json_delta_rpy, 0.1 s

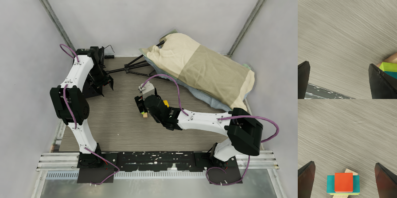R 280 58 166, 82 46 -33, 50 -87 1, 64. L 348 266 144, -1 0 -100, 63 -77 0, 62. Camera -111 12 854, 49 2 -87, -1 -100 -3

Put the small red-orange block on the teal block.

{"right": {"position": {"x": 0.5, "y": -0.2, "z": -0.2}}}
